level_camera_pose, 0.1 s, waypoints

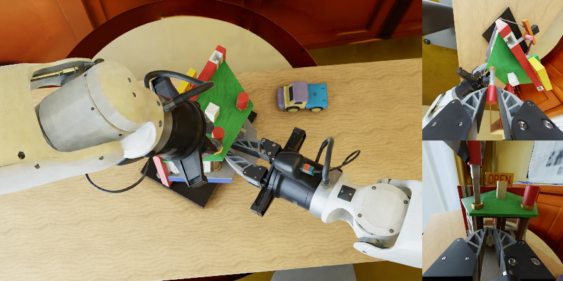R 32 849 242, -85 25 47, 49 0 87, 9. L 7 728 229, 48 85 18, -35 0 94, 16. Camera 1064, 0 96 29, 100 0 0
R508712310415525547549500587009 L502682307548585518465500594016

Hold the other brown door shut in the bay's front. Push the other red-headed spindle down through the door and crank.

L501688307550585519466499594000
